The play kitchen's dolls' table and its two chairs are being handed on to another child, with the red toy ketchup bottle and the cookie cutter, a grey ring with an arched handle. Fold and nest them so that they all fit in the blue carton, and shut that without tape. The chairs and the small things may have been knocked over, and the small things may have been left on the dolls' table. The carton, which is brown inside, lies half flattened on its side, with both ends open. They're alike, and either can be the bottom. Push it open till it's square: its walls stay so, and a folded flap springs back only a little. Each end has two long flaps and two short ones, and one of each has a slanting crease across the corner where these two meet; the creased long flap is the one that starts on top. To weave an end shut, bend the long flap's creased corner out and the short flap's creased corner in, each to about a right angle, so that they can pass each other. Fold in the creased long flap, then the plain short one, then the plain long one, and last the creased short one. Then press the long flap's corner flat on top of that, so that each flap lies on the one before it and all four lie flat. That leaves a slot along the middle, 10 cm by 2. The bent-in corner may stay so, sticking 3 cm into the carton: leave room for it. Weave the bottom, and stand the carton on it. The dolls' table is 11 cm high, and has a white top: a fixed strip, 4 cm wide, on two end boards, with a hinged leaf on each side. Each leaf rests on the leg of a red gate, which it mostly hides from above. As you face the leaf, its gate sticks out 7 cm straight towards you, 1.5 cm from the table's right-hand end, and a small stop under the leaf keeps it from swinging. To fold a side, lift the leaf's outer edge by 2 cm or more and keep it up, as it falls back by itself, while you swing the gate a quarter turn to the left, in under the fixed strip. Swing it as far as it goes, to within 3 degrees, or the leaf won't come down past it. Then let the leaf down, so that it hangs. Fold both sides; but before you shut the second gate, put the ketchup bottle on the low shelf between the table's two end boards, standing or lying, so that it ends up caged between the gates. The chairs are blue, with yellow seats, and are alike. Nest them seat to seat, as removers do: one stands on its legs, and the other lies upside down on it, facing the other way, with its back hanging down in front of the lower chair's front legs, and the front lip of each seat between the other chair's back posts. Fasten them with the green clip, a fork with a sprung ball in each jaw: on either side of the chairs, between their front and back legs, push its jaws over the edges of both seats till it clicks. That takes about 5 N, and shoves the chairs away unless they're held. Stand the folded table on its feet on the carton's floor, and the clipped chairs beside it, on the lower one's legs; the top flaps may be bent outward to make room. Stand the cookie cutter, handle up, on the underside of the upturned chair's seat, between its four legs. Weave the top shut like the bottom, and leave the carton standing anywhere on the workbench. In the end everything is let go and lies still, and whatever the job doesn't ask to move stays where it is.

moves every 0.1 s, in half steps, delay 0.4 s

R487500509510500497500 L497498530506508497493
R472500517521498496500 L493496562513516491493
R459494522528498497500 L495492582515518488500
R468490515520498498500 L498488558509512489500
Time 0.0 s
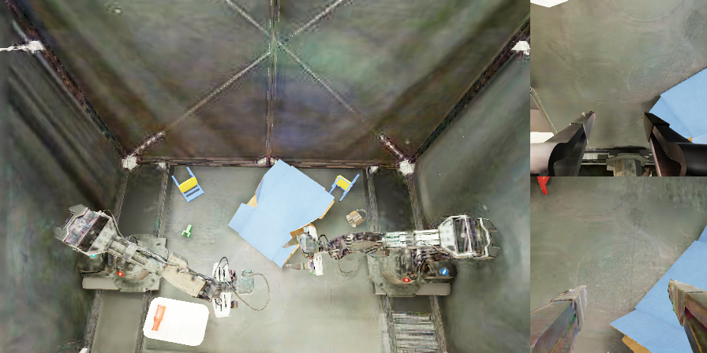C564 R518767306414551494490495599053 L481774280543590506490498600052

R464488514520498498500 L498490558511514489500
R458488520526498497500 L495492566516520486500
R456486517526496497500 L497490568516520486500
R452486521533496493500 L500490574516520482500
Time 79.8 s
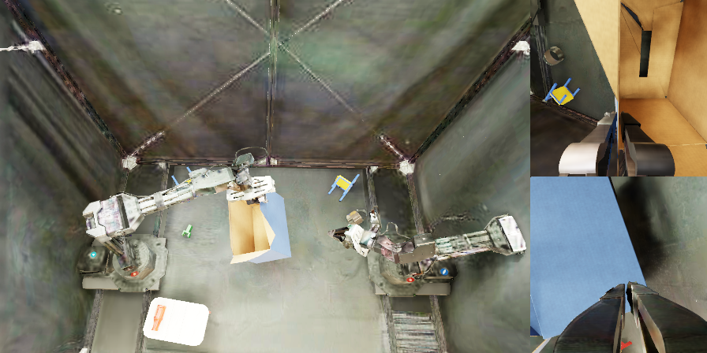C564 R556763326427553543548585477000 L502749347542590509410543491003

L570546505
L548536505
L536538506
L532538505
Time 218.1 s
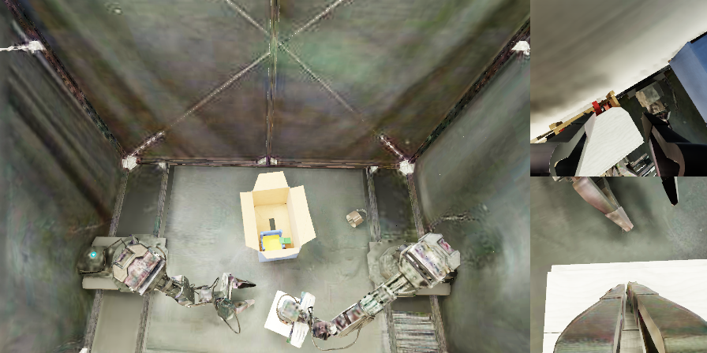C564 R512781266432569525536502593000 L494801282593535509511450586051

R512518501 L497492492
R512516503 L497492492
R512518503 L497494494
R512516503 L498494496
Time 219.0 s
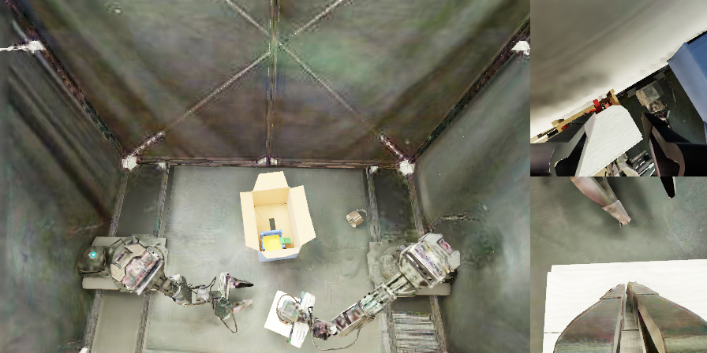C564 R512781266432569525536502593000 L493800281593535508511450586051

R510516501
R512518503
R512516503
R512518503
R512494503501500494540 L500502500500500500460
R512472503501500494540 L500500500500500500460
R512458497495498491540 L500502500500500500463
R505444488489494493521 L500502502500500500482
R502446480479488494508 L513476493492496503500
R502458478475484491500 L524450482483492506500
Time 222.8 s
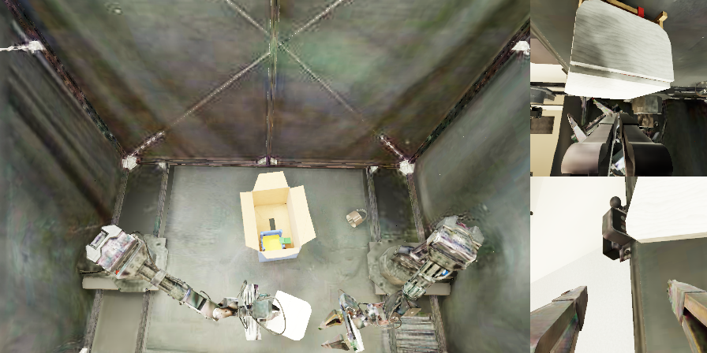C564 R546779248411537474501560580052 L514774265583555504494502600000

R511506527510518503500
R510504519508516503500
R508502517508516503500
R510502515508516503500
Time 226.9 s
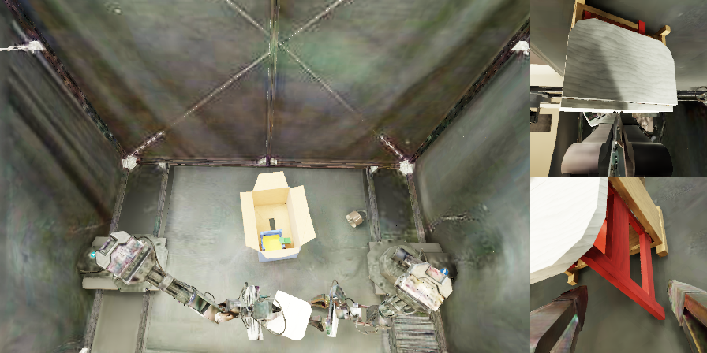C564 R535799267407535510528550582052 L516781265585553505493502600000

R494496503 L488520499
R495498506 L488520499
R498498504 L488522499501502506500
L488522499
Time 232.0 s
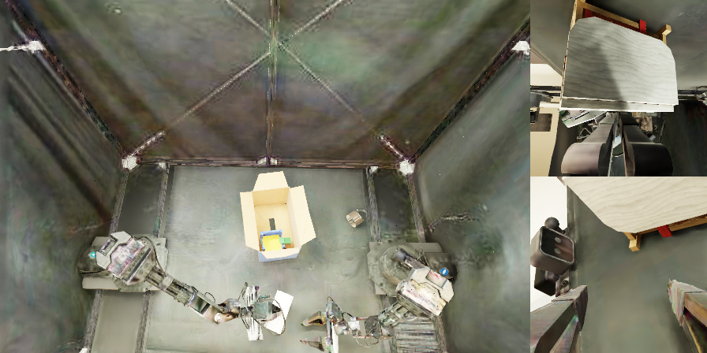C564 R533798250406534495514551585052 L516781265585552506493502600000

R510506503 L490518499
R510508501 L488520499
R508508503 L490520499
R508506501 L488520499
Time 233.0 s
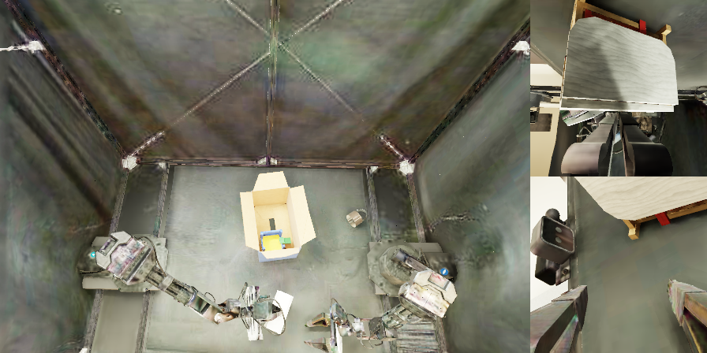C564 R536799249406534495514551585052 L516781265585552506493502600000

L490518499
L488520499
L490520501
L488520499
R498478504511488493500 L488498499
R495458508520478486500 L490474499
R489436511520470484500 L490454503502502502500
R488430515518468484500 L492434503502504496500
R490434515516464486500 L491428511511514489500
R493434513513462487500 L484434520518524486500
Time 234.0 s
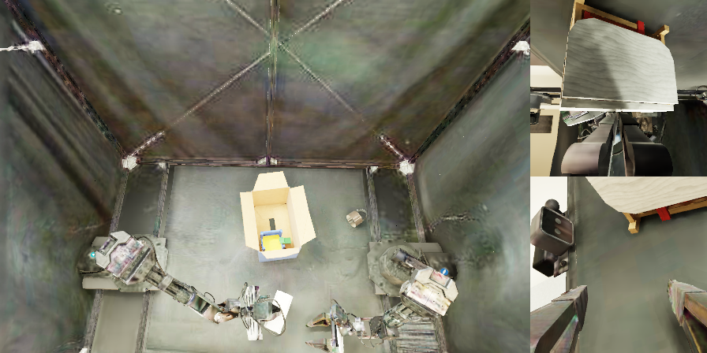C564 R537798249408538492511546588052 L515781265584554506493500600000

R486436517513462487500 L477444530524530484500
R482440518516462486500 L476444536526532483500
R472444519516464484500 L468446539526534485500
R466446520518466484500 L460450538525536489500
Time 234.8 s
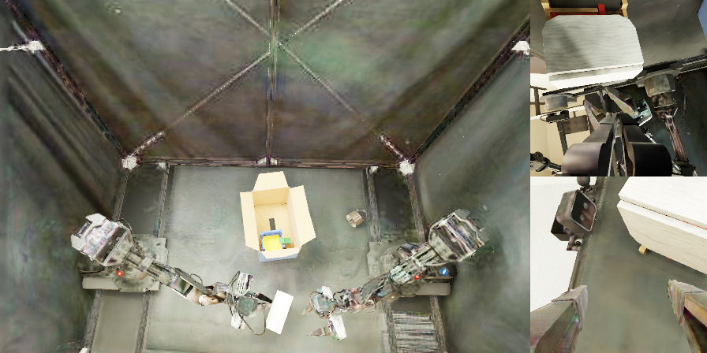C564 R534780256428561467477524594052 L507768272588548493519478596000

R467476507511480491500 L454470555520518502500
R467478511513478491500 L453470561520518502500
R468480513513476491500 L453464561520518502500
R468480513513476493500 L453460559520518500500
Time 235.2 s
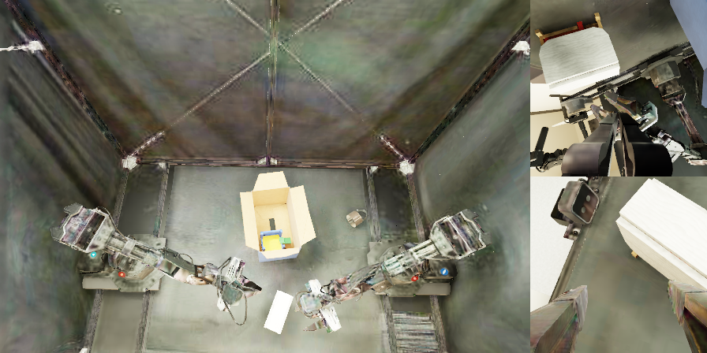C564 R529775258439569461462518591052 L499764280586549485534466587000

R470482513513478493500 L456460558518518500500
R468482513515478494500 L455464562520516502500
R470484513515476494500 L455468564521512506500
R472484515515478496500 L459472560523510507500
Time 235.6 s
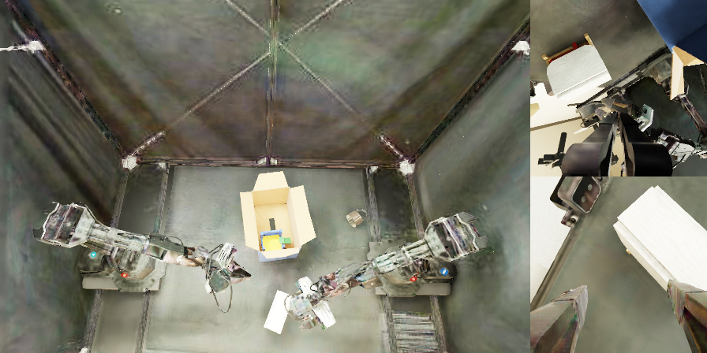C564 R526774260450577459450513586052 L490759290583552481546455577000

R472486517515476496500 L461472562527510507500
R472486517515474496500 L463470566529510507500
R474484513510478497500 L470474557523506507500
R474484513512476497500 L468474557525506507500
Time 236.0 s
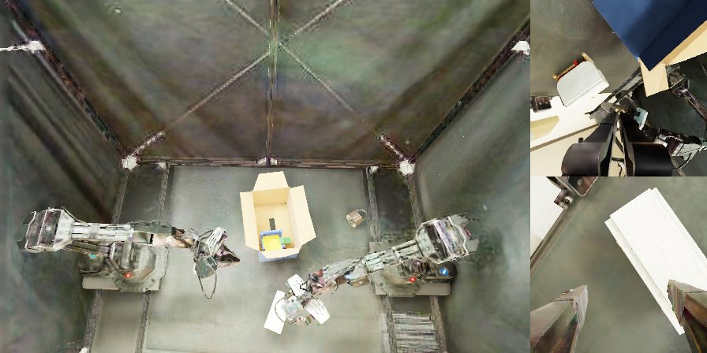C564 R523773262461583461439508578052 L481754301579557480555447565000

R474484513514472497500 L465472561529508509500
R479486512510478499500 L473476549523506507500
R478488514510476497500 L470476553525506509500
R476486514512472497500 L464478557529508513500
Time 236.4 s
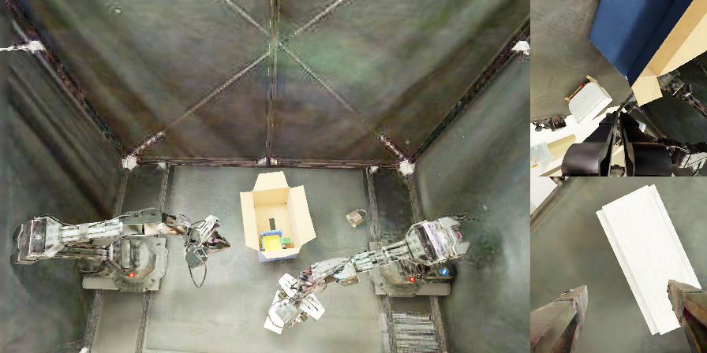C564 R521774264471588463427504568052 L474751311575565486562441552000

R481484510508478499500 L473478547523504508500
R481486508508480499500 L473480543521506510500
R481486508508478499500 L476480540521508510500
R481486508508478499500 L473480541519506510500
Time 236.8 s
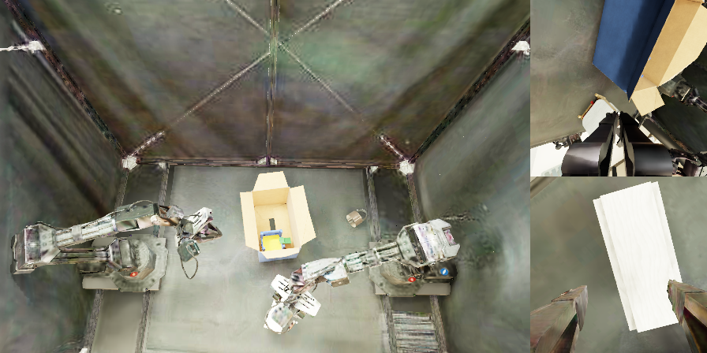C564 R519774266480592467417502555052 L467749320569572493569438537000

R485484506504486500500 L485484531514502505500
R488482503500494502500 L490486523510502503500
R488484501 L490484521510504503500
R488484501 L490484523510504505500
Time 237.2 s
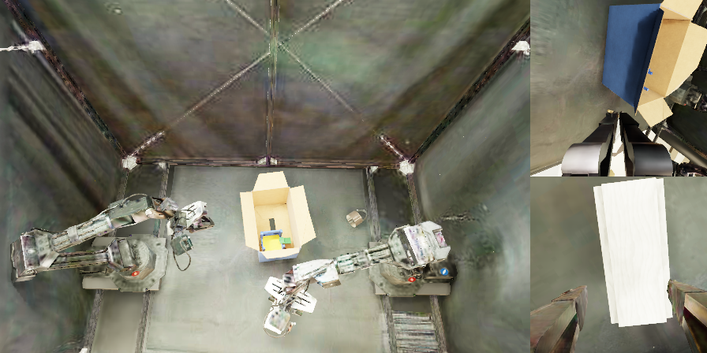C564 R518774268488595471409501542052 L461747327563578500575439525000

R488484503 L492486519508502505500
R488482501 L494486517508502503500
R490486499 L496488516508502503500
R494492499 L496486516508502501500
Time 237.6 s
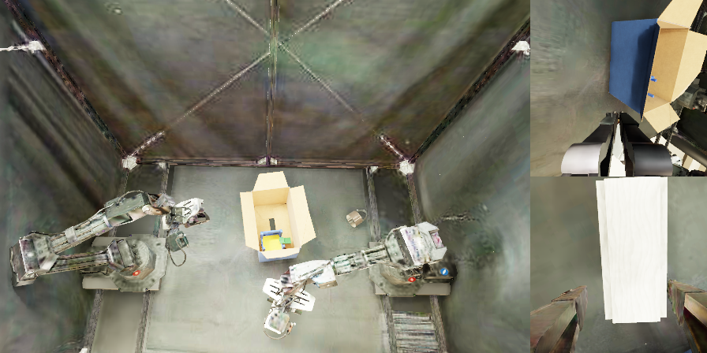C564 R518774268490596472407501538052 L457746331559580504579441518000

R498494500 L496486516506502501500
L499486512
L503490510
L508490505
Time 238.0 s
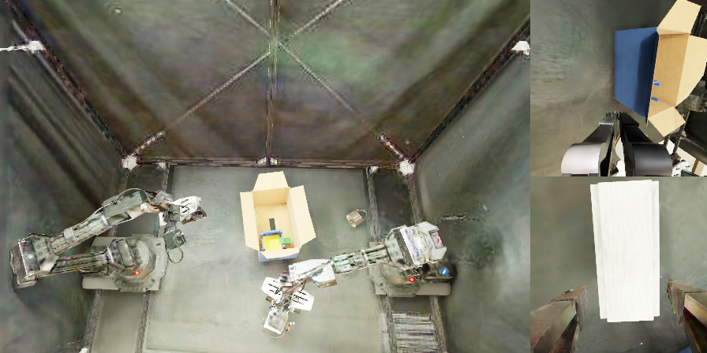C564 R516773268489595472408501538052 L455746333556582507581443513000

L508492503
L508490503
L508490505
L506494503
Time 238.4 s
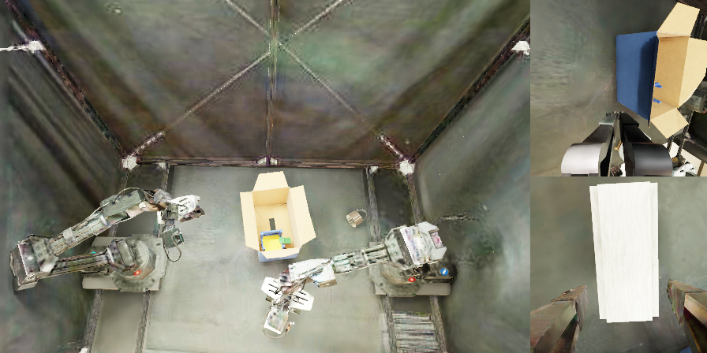C564 R516773268489595471408501538052 L453745334556583509582444512000

L504498502
hold
hold
hold
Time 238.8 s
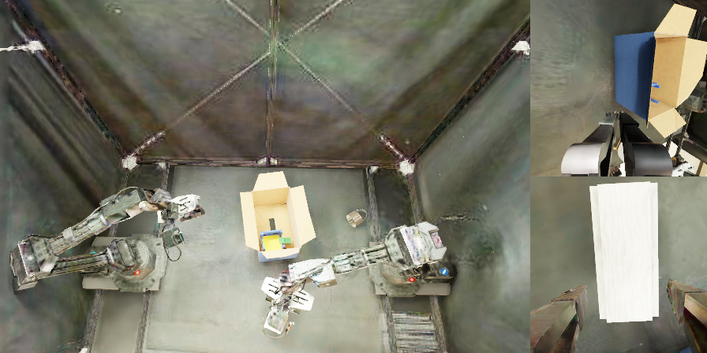C564 R516773268489595471408501538052 L454744335556582509581443511000

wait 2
R494518495
R491532491
R493536491
R499542492
R503544490
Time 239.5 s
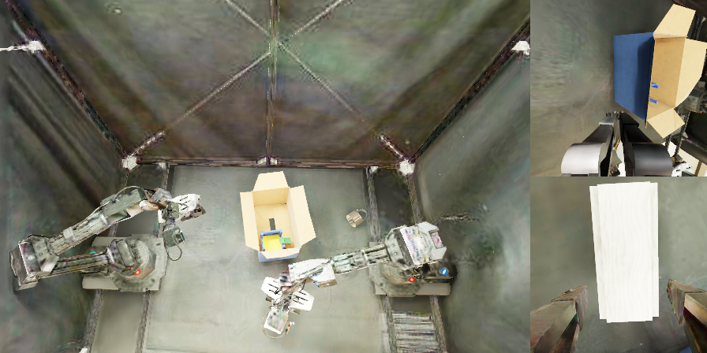C564 R516773268488595471408500538052 L454744335556582509581443512000

R505546488
R507538489
R509534491
R509534491
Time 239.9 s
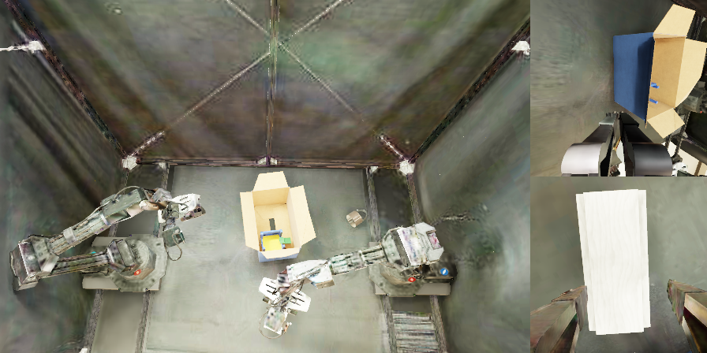C564 R513775268486595471408498539052 L454744335556582509581443512000

R509538489
R509538489
R511536489
R511530491
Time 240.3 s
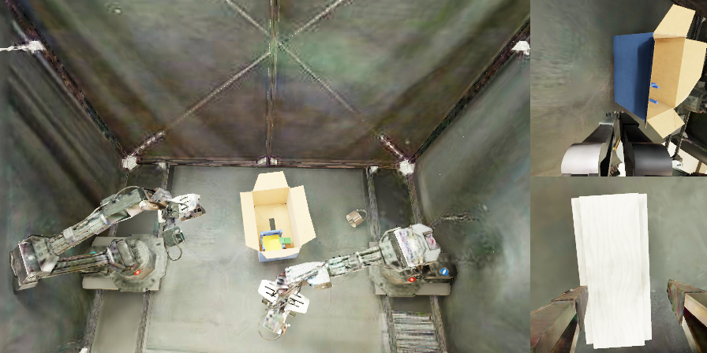C564 R513778267486595471408498539052 L454744335556582509581443512000

R511526493
R511522493
R513520493
R511520495
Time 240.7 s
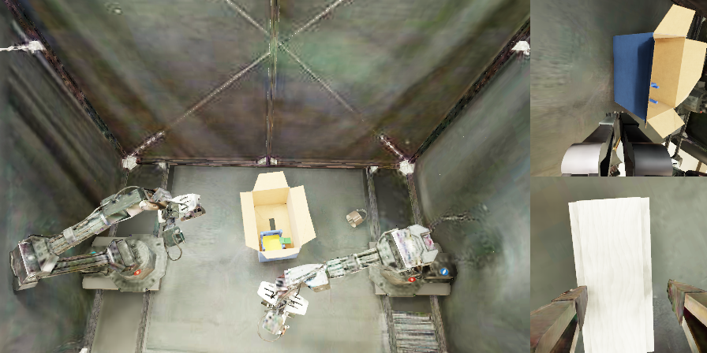C564 R512781266486595471408498539052 L454744335556582509581443512000

R511520495
R508516497
R506510499
R504506498
R502502500
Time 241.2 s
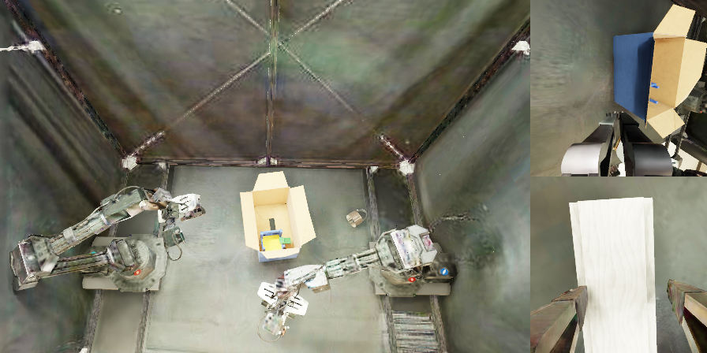C564 R513782265487595471408499539052 L454744335556582509581443512000

hold
hold
hold
hold
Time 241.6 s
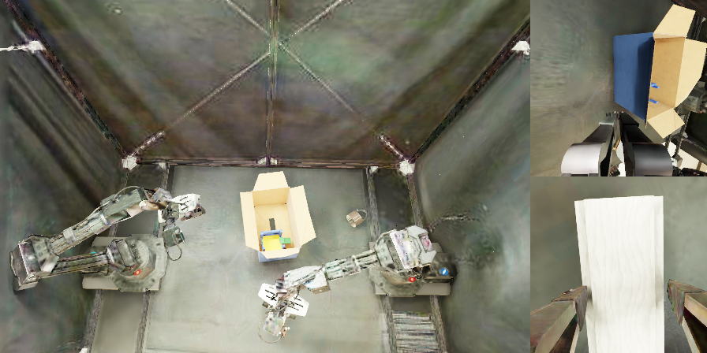C564 R514784265488595471408500538052 L454744335556582509581443512000

hold
R500500500500500500460
R500500500500500500460
R498498500500500502460
R498500502502500502460
R498500502500500502460
hold
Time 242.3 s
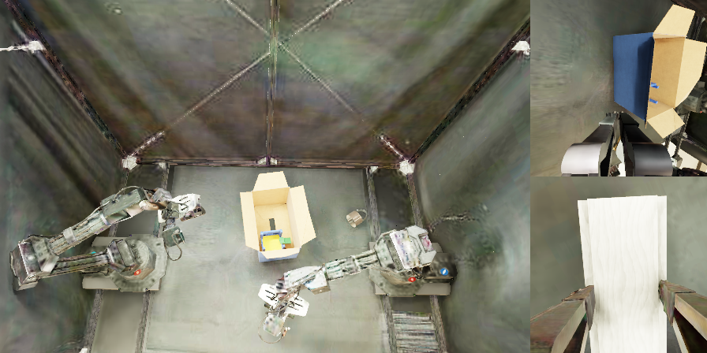C564 R514784265488595471408500538041 L454744335557582509581443512000

hold
hold
hold
hold
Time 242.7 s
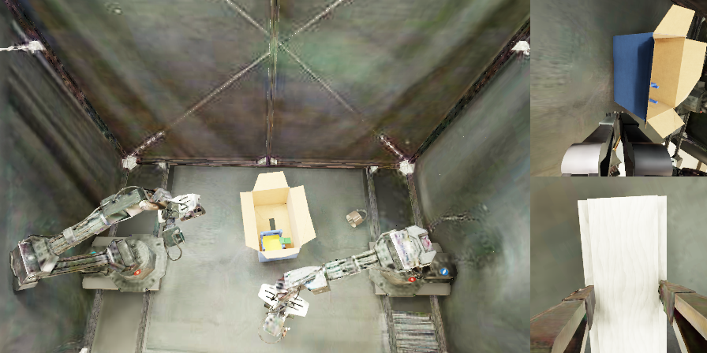C564 R514784265488595471408500538041 L454744335557582509581443512000

R500474500
R500452502502502500490
R500414500502508500490
R494382499500516504490
R490362495497520506490
R493358493497520506490
R494360495499520506490
R496360496499520508490
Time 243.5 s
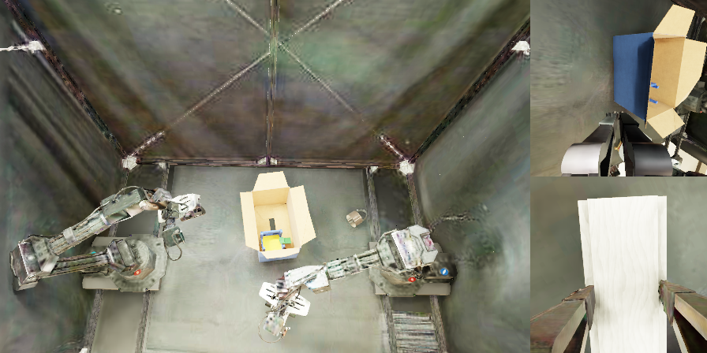C564 R515779266490596473409502541041 L454744335557582509581443512000

R498362504499520506490
R497360512499522508490
R497366530499526506490
R497372548499530506490
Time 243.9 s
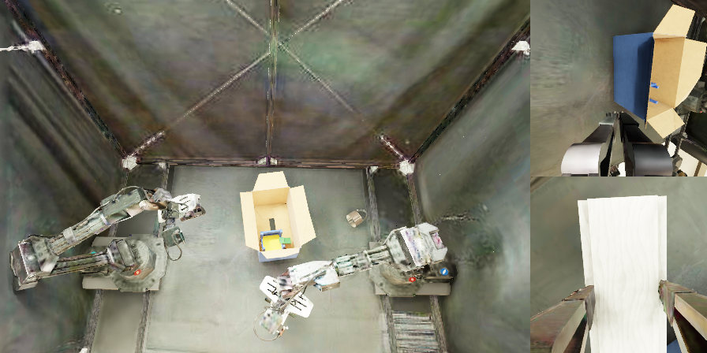C564 R514759266487596474415502553041 L454744335557582509581443512000

R495394566499530508490
R494420580499530506490
R495436570499526506490
R496450574499524506490
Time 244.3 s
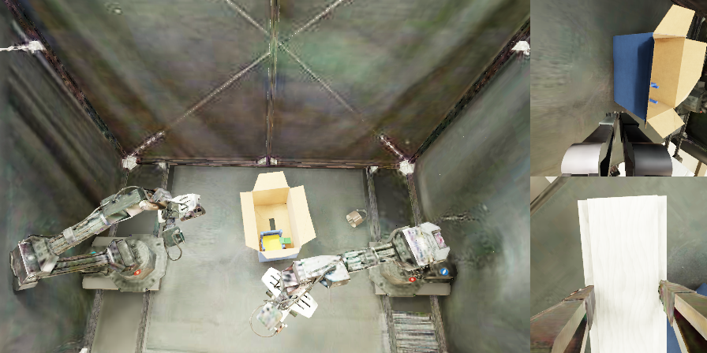C564 R514740268483596477423502564041 L454744335557582509581443512000

R498456578499524508490
R498462574499522506490
R500466578499522506490
R500472580501522506490
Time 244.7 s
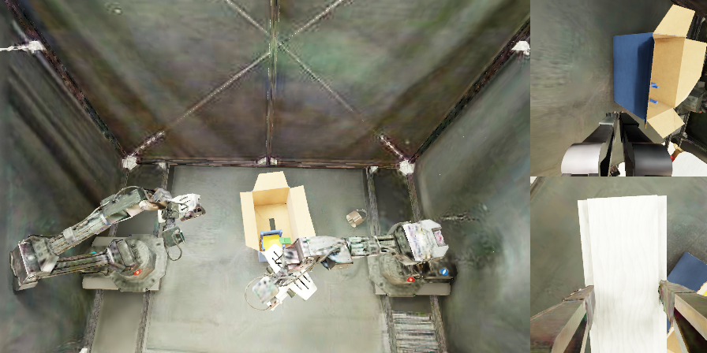C564 R513731280480596480434502575041 L454744335557582509581443512000

R500474572501520506490
R500476578501520506490
R500478580499520506490
R500480574499518506490
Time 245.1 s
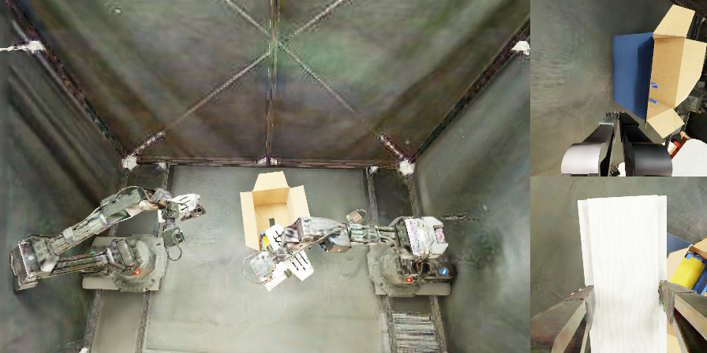C564 R512729293477596483443502582041 L454744335557582509581443512000

R498482576499518506490
R498482580501518506490
R494484576502518504490
R492486580502518504490
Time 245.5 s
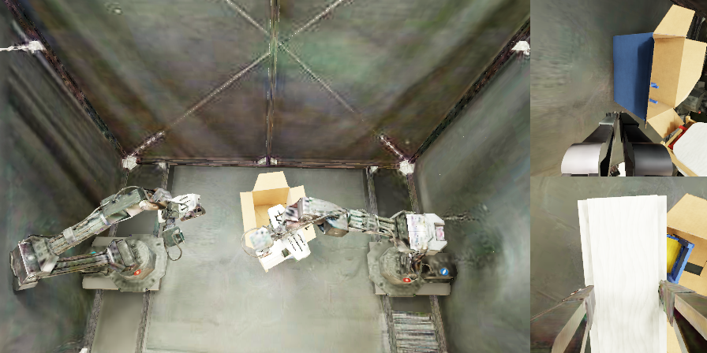C564 R511728306475596486453501588041 L454744335557582509581443512000

R493492582500518502490
R496494578500518502490
R496492580502520502490
R494492580502520504490
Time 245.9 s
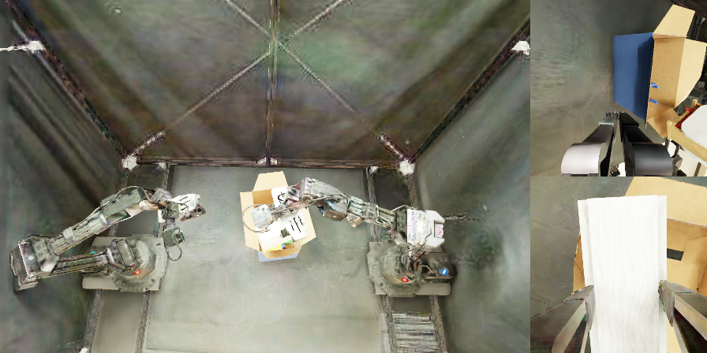C564 R511727319473595488463501593041 L454744335557582509581443512000

R494492574500518502490
R495504568502518502490
R496516554500516502490
R496520542502514504490
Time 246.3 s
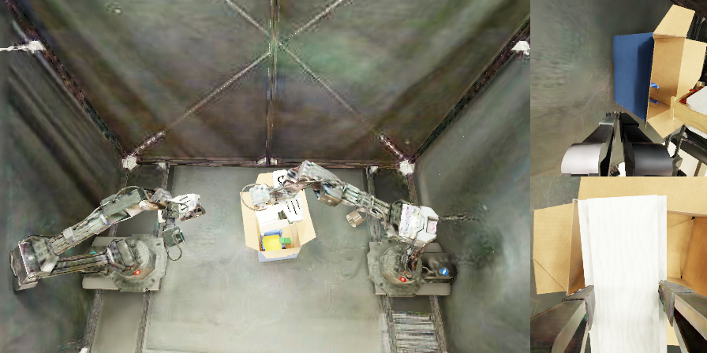C564 R510728332472595491472501596041 L454744335557582509581443512000

R499518530500510502490
R500516516500508502490
R501516508
R502514504
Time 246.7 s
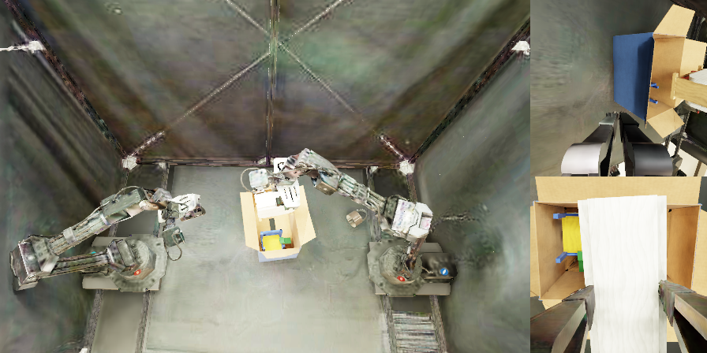C564 R510730343470595494481500598041 L454744335557582509581443512000

R502506502
R504500504
R506496505502504504490
R506494503502506504490
